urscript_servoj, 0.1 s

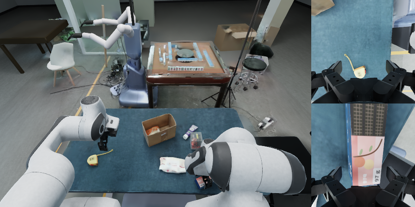R joints 3 -4 -12 -174 -4 153 17, 223 -284 41, -28 2 -96, -89 -40 24, 85. L joints 1 -41 -1 -153 1 112 46, 330 255 324, 0 3 -100, -100 2 0, 85. Camera -108 -36 1072, 70 3 -71, 2 -100 -3
servoj([0.0479, -0.0743, -0.2110, -3.0290, -0.0749, 2.6745, 0.2942]) # right
rq_move(0) # right
servoj([0.0151, -0.7216, -0.0128, -2.6676, 0.0191, 1.9493, 0.8049]) # left
rq_move(0) # left

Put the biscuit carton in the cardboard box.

servoj([0.0594, -0.0275, -0.2099, -3.0344, -0.0243, 2.7214, 0.2670]) # right
rq_move(12) # right
